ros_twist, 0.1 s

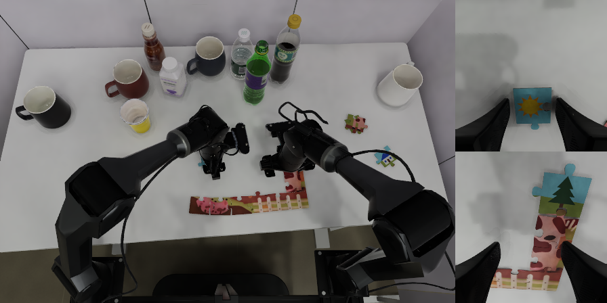R 252 -171 31, 0 0 -100, 16 -99 0, 73. L 286 17 12, 0 0 -100, -99 -15 0, 56. Camera -3 -2 848, 35 -3 -94, -2 -100 2

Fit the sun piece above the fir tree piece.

right_twist: {linear: {x: 0.000, y: 0.000, z: 0.000}, angular: {x: 0.00, y: 0.00, z: 0.00}}
right_gripper: {position: 0.074}
left_twist: {linear: {x: -0.042, y: 0.012, z: 0.055}, angular: {x: -0.15, y: -0.13, z: 0.16}}
left_gripper: {position: 0.059}
